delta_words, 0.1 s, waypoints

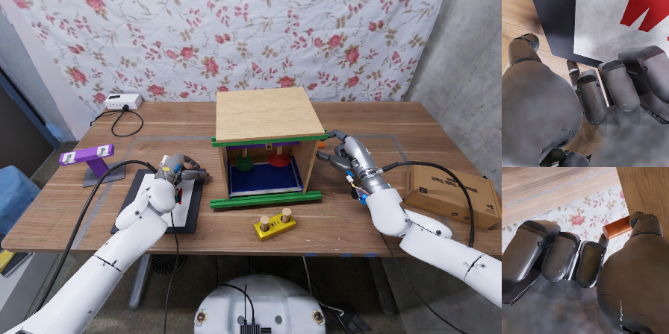R 205 486 529, -65 50 57, -49 30 -82, 38, tips -61 -140 229, -58 -187 231, -20 -142 134, -1 -145 130, 17 -145 120. L -177 598 525, 44 86 25, -66 13 74, 48, tips -81 139 217, -81 199 217, -35 150 115, -16 152 116, 7 157 113. Camera 609, -1 74 68, 100 1 0

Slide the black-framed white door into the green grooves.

R down 1 tipaway 0 open 2t500500500i500501500 L left 3 down 4 near 55 tipnear 1 tipleft 1 open 2t500500500i500500500
